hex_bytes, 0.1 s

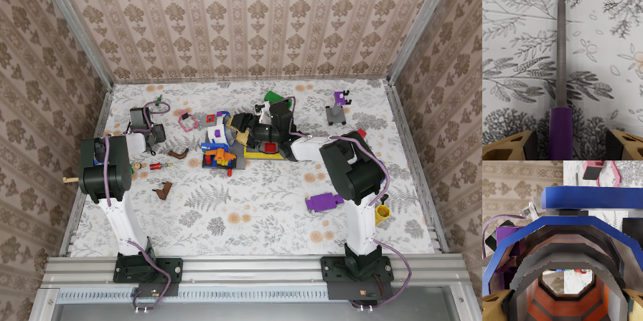R -51 820 575, -92 25 31, 26 97 -1, 64. L -362 933 647, -15 74 66, 97 0 23, 44. Camera 948, -3 87 49, 100 3 0

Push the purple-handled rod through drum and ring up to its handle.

800800800800800800BFD80080080080080080089B
